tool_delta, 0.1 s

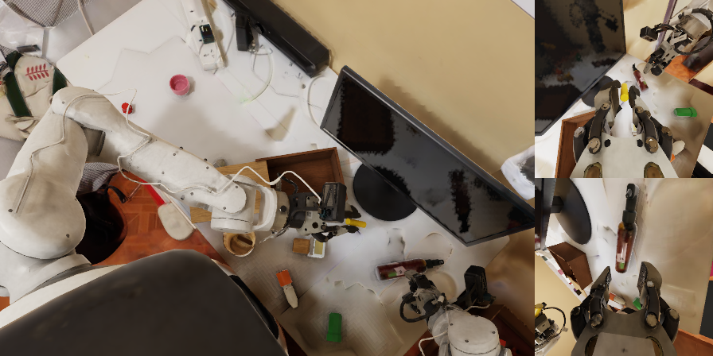R 323 972 29, -10 86 50, 29 51 -81, 49. L 171 837 144, 95 30 -8, -10 5 -99, 13. Camera 1041, 0 96 27, 100 0 0

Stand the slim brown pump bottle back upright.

R509499498499500506501 L500500500500500500487
